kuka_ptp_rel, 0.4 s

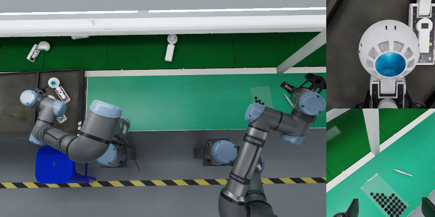R joints -110 -54 -112 -77 81 16, 257 -589 411, 36 -30 -88, -63 -77 1, 88. L joints -20 -87 -130 -53 91 35, 256 627 85, -1 1 -100, 57 -82 -1, 45. Camera -17 6 1494, 19 0 -98, -2 -100 0

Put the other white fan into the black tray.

L: PTP_REL {A1 0.17, A2 -0.17, A3 0.15, A4 -0.18, A5 -0.13, A6 0.32}
L: GRIP(4.0)
